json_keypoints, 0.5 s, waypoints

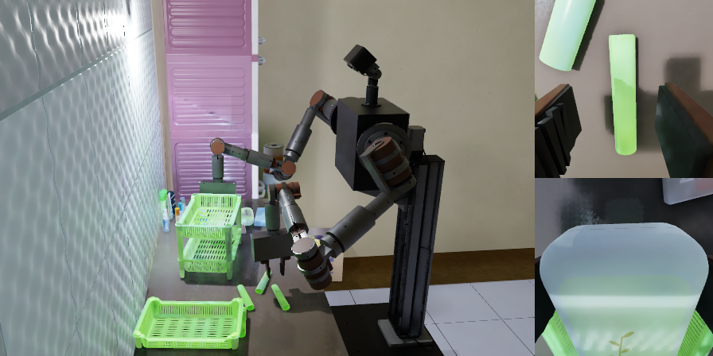R 519 -138 99, 2 12 -99, -98 20 0, 70. L 339 302 82, -5 2 -100, -99 -15 4, 39. Camera 528 1773 958, -10 -93 -34, -99 11 0
{"right": {"points": [516.2, -151.7, 218.3, 562.8, -146.9, 99.0, 474.6, -128.4, 99.3]}, "left": {"points": [345.1, 299.7, 202.2, 310.0, 297.3, 83.7, 368.8, 306.1, 81.1]}}

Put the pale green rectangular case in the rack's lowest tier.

{"right": {"points": [517.0, -128.4, 215.1, 563.9, -122.7, 95.6, 473.6, -105.1, 96.4]}}
